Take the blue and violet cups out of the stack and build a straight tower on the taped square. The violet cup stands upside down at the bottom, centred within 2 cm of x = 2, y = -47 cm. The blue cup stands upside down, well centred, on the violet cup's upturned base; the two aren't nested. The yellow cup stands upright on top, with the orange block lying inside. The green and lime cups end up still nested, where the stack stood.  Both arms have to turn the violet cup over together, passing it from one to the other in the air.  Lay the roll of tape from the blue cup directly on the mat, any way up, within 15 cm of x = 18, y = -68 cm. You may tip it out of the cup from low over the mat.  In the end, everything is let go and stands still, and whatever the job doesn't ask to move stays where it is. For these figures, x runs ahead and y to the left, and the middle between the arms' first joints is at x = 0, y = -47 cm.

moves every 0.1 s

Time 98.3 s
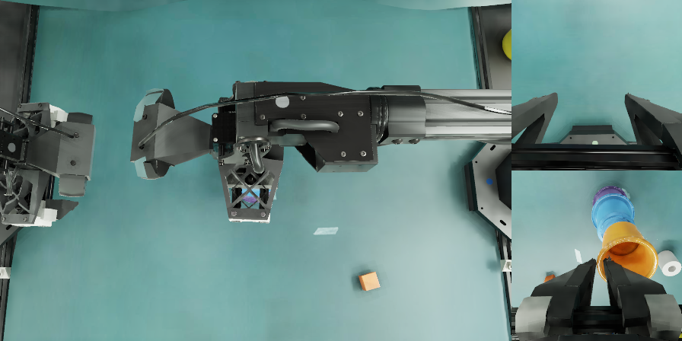C578 R500643282503600499505500600006 L436659282523597498498498400065

R500499498
hold
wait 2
R500502500
R500505499
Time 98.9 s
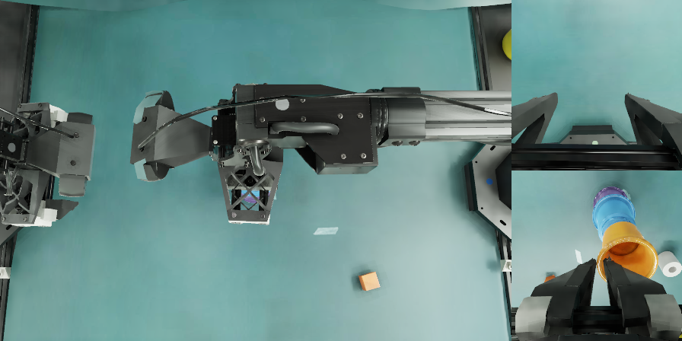C578 R500643282503600500505500600006 L436659282523597498498498400065

R500507499
R500506499
R500506500
R501507499
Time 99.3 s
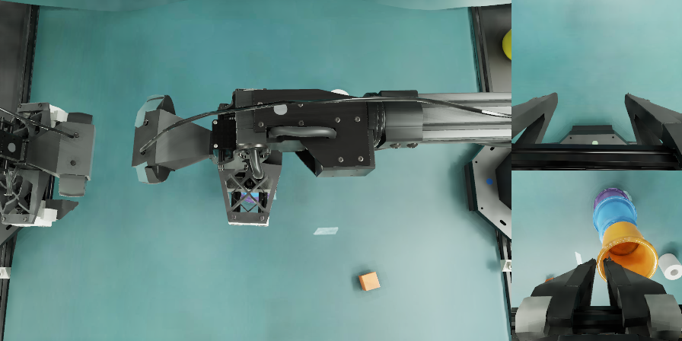C578 R500646282502600500505500600006 L436659282523597498498498400065

R501505499
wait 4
R500498500
R500498500
hold
hold
hold
R500499500499500500518
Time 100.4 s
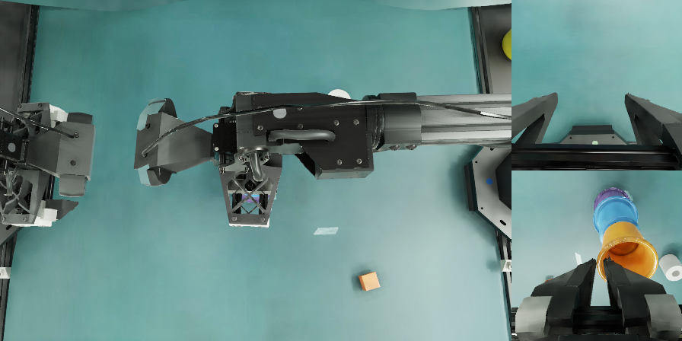C578 R500647281503600500505500600008 L436659282523597498498498400065

R500499501499500500518
R500499501500500500513
hold
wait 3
R499491501
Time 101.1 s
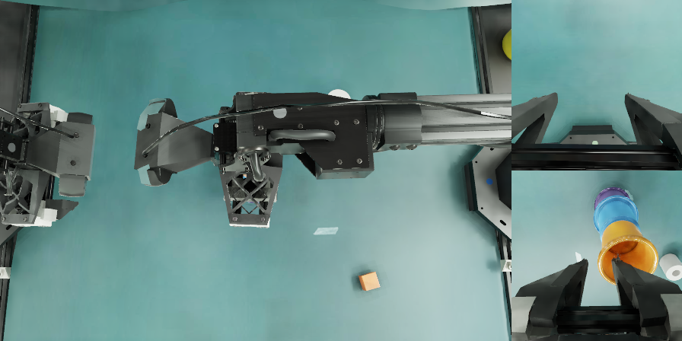C578 R500647281503600499505500600023 L436659282523597498498498400065

R499482501
R507470494500498501500
R516463488500497501500
R525473480500495501506
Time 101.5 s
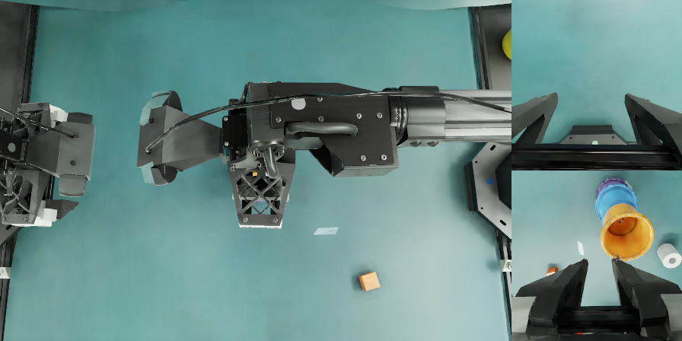C578 R504637279503600499503500600024 L436659282523597498498498400065

R529488475500493501506
R532502474500493499500
R522505482500496499500
R522506483500496499516
